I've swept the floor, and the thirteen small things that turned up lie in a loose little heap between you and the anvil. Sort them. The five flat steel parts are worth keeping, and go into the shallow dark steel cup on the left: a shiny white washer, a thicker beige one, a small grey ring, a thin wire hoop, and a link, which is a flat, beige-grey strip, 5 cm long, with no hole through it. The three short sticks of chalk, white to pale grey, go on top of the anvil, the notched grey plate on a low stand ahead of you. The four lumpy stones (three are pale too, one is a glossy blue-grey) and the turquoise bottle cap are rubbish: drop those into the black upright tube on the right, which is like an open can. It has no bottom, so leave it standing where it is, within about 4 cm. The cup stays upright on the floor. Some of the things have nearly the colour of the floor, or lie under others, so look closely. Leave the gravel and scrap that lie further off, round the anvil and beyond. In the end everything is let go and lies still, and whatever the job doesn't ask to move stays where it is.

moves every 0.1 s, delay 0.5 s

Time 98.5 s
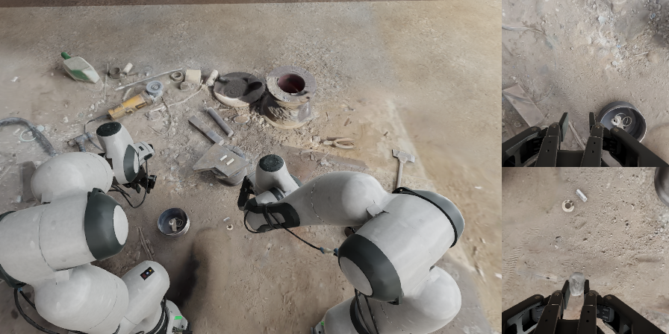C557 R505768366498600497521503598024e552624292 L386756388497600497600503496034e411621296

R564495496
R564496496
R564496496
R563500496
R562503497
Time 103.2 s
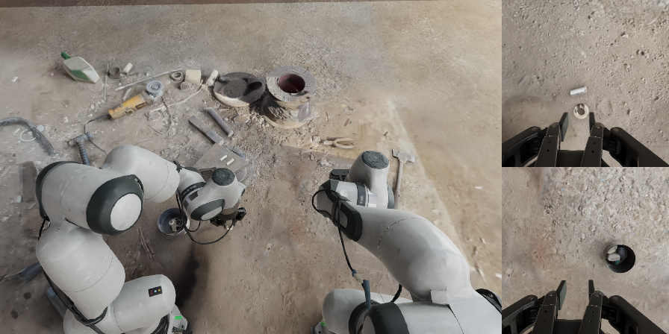C557 R565752356498600497600502497036e557622257 L466785365497600497596504528034e413629318

L502507501
L501507502
L501506501
L501507500
L501507501
L501506501
L501505501
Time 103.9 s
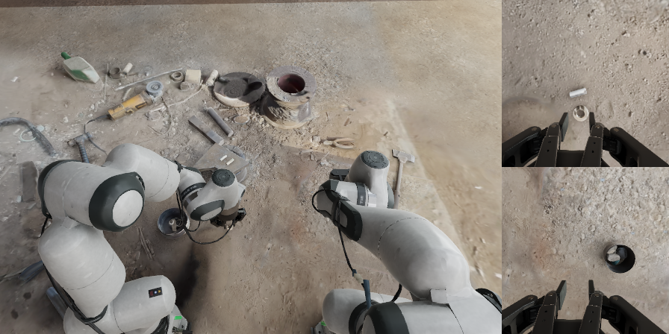C557 R565752357498600497600502497036e557622257 L466787365497600498596504527034e413630320

L500504501
L501504501
L502504500
L501503501
L500502501
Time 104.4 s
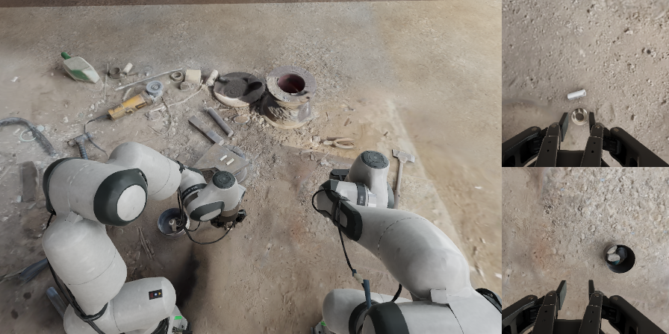C557 R565752357498600497600502497036e557622257 L466790365497600497596503527034e413632323

L500502501
L501502500
L501503500
L501503501
L500503501
